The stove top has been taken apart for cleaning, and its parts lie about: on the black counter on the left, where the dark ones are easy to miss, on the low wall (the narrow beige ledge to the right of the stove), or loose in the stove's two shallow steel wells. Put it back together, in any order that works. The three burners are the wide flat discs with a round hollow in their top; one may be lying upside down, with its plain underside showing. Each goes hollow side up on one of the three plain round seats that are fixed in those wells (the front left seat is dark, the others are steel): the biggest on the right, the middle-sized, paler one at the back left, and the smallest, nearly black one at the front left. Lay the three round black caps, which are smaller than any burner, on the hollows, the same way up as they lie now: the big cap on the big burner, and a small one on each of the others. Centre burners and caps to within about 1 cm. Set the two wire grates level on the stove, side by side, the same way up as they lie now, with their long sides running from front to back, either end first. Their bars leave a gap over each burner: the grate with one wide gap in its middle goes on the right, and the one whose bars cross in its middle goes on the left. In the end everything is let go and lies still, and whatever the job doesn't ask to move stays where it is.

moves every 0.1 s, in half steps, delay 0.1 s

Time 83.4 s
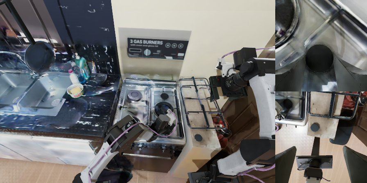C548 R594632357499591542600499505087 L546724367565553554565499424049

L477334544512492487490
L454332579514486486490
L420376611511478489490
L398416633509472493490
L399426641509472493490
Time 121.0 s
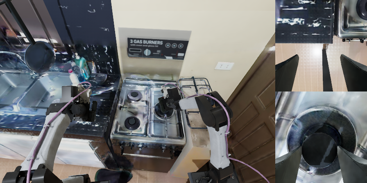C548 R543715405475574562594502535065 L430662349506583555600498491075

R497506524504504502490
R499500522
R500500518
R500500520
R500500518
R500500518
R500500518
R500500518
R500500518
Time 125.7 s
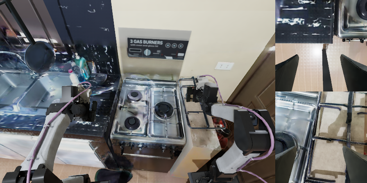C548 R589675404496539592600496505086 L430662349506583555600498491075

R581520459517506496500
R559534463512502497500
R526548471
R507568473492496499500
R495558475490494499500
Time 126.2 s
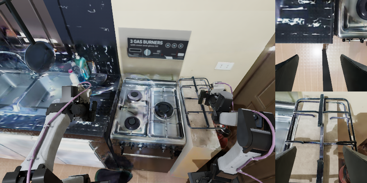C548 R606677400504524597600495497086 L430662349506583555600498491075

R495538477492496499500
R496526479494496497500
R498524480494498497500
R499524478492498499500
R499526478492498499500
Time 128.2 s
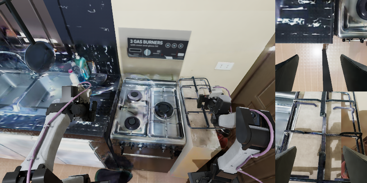C548 R605682398502527596600495499086 L430662349506583555600498491075

R500496498
R500496498
R500496498
R500496498
R505518509502504498460
R508540517502510498460
R510564519498514498473
R510576515494516499495
R505562513498512500500
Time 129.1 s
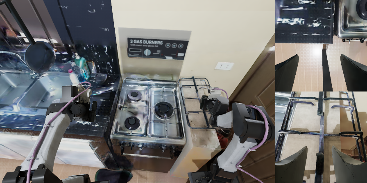C548 R606689400506526596600493496043 L430662349506583555600498491075

R503552508498510500500
R502544504498508500500
R500536504
R498524504
R496516504
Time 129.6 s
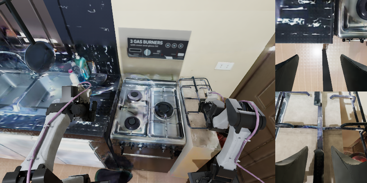C548 R607697401509527596599492493043 L430662349506583555600498491075

R496506504
R496504504
R496504504
R496504504
R496504504
R498506502
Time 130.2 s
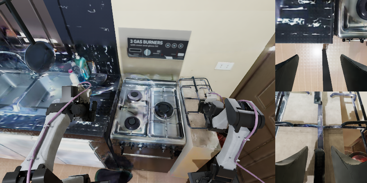C548 R607697401509527596599492493043 L430662349506583555600498491075

hold
hold
hold
hold
hold
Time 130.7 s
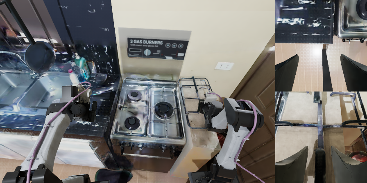C548 R607698401510527596599492492043 L430662349506583555600498491075

R498502500502500502460
R498506498502500500460
R500508498500500500478
R498508496498498502490
R498508496498498502490
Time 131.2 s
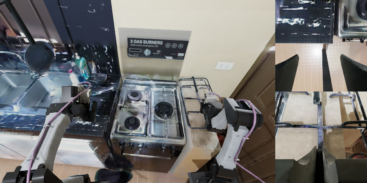C548 R607698401510525596599493491010 L430662349506583555600498491075

R498508496498498502490
R498508496
R498508496
R500480498500500500490
R502452500504500500490
R504420502508500499490
R505390507515500496490
R508360515525502493491
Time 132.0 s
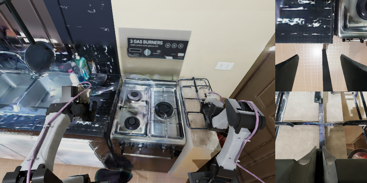C548 R606697399509532594600495492010 L430662349506583555600498491075

R512334522533504492491
R511314513537504490491
R510298501540504489491
R497302473540506489492
R482314450537504490492
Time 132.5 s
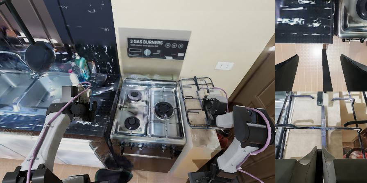C548 R605682395510530595599495491009 L430662349506583555600498491075

R443354457533502494492
R408388477528500499492
R387416501526500505492
R384432510523504509492
R393436518523510511492
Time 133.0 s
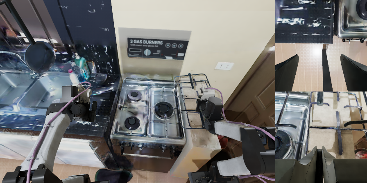C548 R583674388504527596600495498009 L430662349506583555600498491075

R400440524523514513492
R401440533522516515492
R396426542526518517492
R391410554532518520492
R384402557533518524492
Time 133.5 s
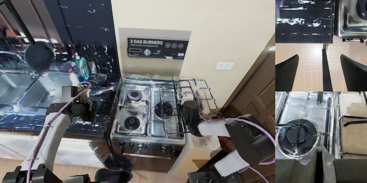C548 R558683387502533594600495500009 L430662349506583555600498491075

R403424553531518524492
R418448547529516524492
R453470541526518521492
R475478537522516517492
R492464537524516515492
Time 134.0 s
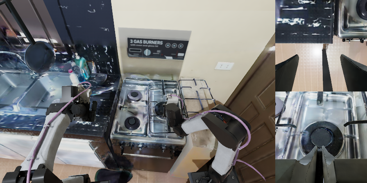C548 R543690389501531595600500499009 L430662349506583555600498491075

R494448536524514515492
R494434534525512513492
R492428531523510513492
R492426529523510513492
R491424529523508513492
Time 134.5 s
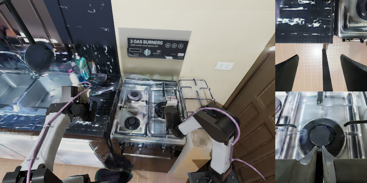C548 R543695390503530595600501496009 L430662349506583555600498491075

R491424529523508513492
R491426529523508513492
R491426529521508511492
R491426529521508511492
R491426529521508511492
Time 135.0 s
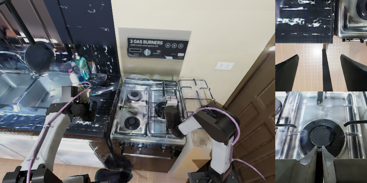C548 R543694390503529596600502496009 L430662349506583555600498491075

R494442532522508515492
R498458534522506517492
R502472534522506517492
R502486530518504516492
R508492531518504516492
R511494529516502516492
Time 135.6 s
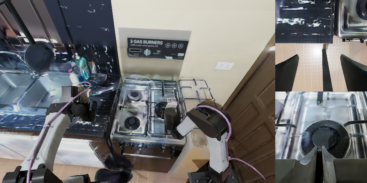C548 R542700392502525597600508496009 L430662349506583555600498491075

R511492527516502516492
R507488527516502516492
R505482525516502514492
R503480525515502512492
R503478523515502510492
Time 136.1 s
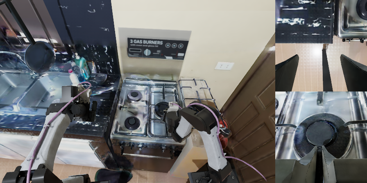C548 R545708392501525597599511496009 L430662349506583555600498491075

R503478523513502510492
R504478519511500507492
R502478516507500505492
R503482512506500503492
R503492508504498500492
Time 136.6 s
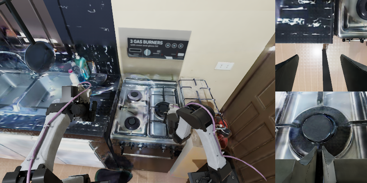C548 R546713392500526597599511497009 L430662349506583555600498491075

R503500506500498500492
R506506503498496498492
R507502505
R510500503
R510500503
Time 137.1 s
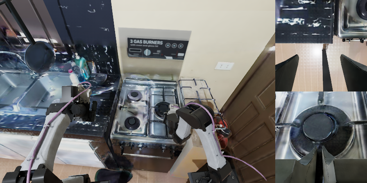C548 R545713392499526597599513498009 L430662349506583555600498491075

R510500503
R510500503
R510500503
R510500503
R510500503
R508500503
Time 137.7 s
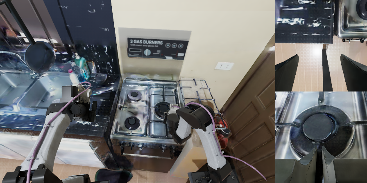C548 R545713392498526596599514498009 L430662349506583555600498491075

R506500501
R504500500
R504500500
R504500500501500494534
R504500500501500494534
R504500500500500496525
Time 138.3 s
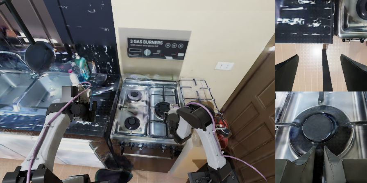C548 R546713392498526596599512499040 L430662349506583555600498491075

hold
hold
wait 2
R502470498
R500438500
R500394502
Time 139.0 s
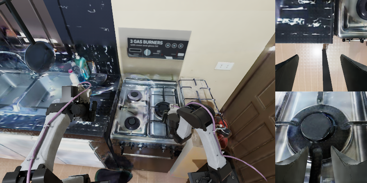C548 R547714391498529596600509499041 L430662349506583555600498491075

R493352511509502507500
R492336513511502507500
R495340511511502507500
R526358521507502507500
R556366535505502507500
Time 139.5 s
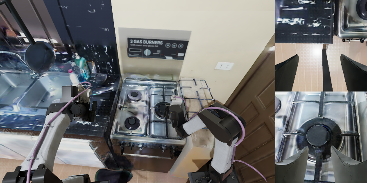C548 R549692390500534594600506498041 L430662349506583555600498491075

R595394550504502504500
R610420555502498502500
R618446554496492500500
R617452552494488499500
R610444555498486498500
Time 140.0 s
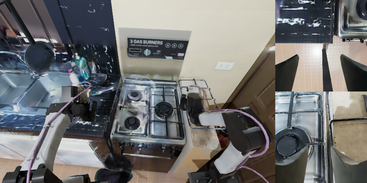C548 R579687397509544589599504488041 L430662349506583555600498491075

R608438557500484498500
R596446554500484496500
R589460551498484496500
R562486542498486496500
R544500535500486496500
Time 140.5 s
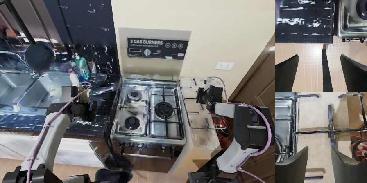C548 R602683404509549586599502488041 L430662349506583555600498491075

R517506526502488498500
R503504525504490498500
R495486524508492499500
R495478522508494499500
R498474520508496499500
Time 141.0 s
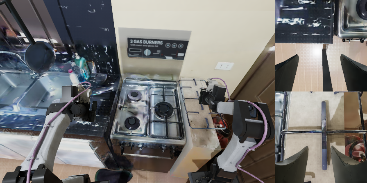C548 R606689406506552585600501493041 L430662349506583555600498491075

R498474518508498499500
R498474518508498501500
R498476518506498501500
R498476516506498501500
R498476518506498501500
R498476518506498501500
R498476518506498501500
R498476518506498501500
R498476518506498501500
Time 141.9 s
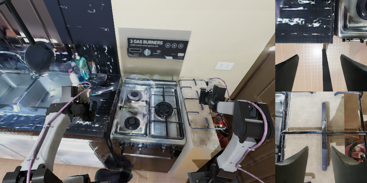C548 R606688406506551586600500493041 L430662349506583555600498491075

R498478516506498501500
R497484510
R498492504
R498494502
R498494502
R498494502
R500494502
R500494502
R500494502
R500494502
R500494502
R500494502
R500494502
R500496502
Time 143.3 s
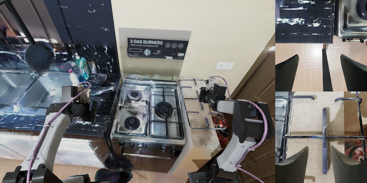C548 R606686408505549587600501494041 L430662349506583555600498491075

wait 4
R507520509
R514540518
R518560522
R516570516
R511560509
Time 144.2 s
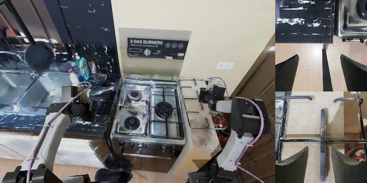C548 R608693411505549587600501494041 L430662349506583555600498491075

R507550507
R504542502
R502542498
R503532494
R503526490
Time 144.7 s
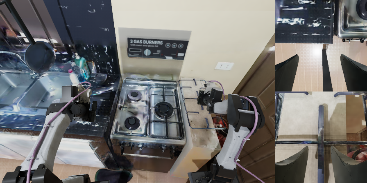C548 R608700413505548587600501494041 L430662349506583555600498491075

R501518490
R501518490
R501518490
R501518490
R501518490
R501518490
R501520488
R501518488
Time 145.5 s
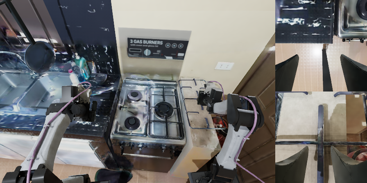C548 R609700413505548588600501494041 L430662349506583555600498491075

R499516488
R497514490
R497514490
R497514490
R497514490
R497514490
R497512490
R499508494
R500502496
